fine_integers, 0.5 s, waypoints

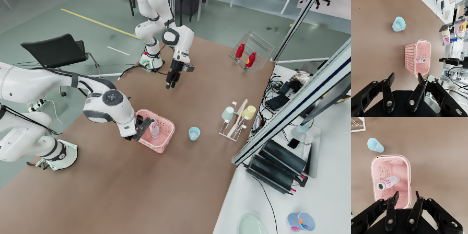R 411 -225 266, 0 9 -100, 0 -100 -9, 56. L 410 132 291, 0 -63 -78, 1 -78 63, 74. Camera 785 -458 1060, -26 46 -85, 87 50 0
41127,-22516,26635,-30491,-71,-57,5558,41043,13195,29066,24635,150,-48,7433

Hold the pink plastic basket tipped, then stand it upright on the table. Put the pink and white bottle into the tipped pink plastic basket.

done
